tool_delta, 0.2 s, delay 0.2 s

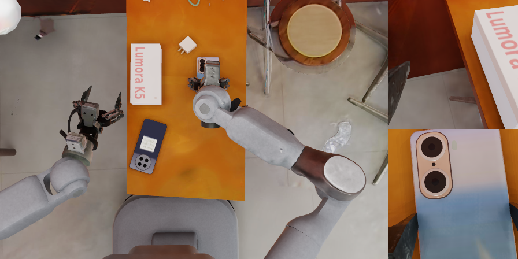R 44 1233 239, 0 92 40, 100 1 0, 73. L -263 1118 181, 18 49 85, 98 0 -21, 88. Camera 1254, 0 100 6, 100 0 0

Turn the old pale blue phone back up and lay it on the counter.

R497502510499500499459 L500500500500500500499
